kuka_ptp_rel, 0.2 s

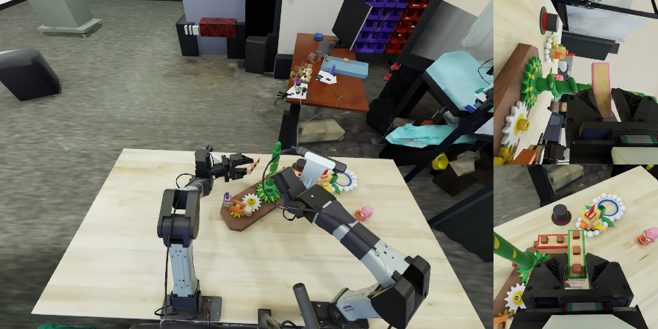R joints 39 88 82 -53 50 51, 376 -139 233, 74 -39 -55, -47 -88 1, 31. L joints 0 119 73 36 71 -88, 496 70 184, 32 -95 -5, 14 -1 99, 31. Camera -58 76 865, 63 1 -78, 4 -100 2

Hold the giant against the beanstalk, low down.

R: PTP_REL {A1 0.09, A2 0.36, A3 0.40, A4 -0.63, A5 -0.06, A6 0.28}
R: GRIP(0.0)
L: PTP_REL {A1 -0.60, A2 1.61, A3 0.30, A4 0.71, A5 -0.26, A6 -0.31}
L: GRIP(0.0)
